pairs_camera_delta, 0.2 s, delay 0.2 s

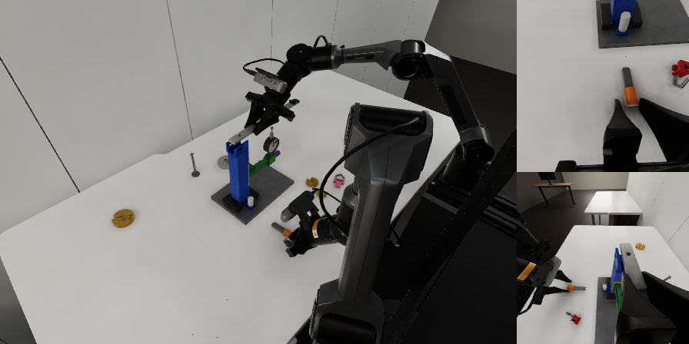R -14 -109 774, -58 81 -13, -75 -46 47, 20. L 89 166 789, -43 30 85, 70 -48 53, 35. Camera 686, 0 -72 -69

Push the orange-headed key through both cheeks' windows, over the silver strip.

R: position x=+0 y=+0 z=+0 rotation rx=+0.0 ry=+0.1 rz=-0.1 grip=-20 | L: position x=-3 y=+0 z=+10 rotation rx=+0.9 ry=+0.0 rz=-0.1 grip=+1
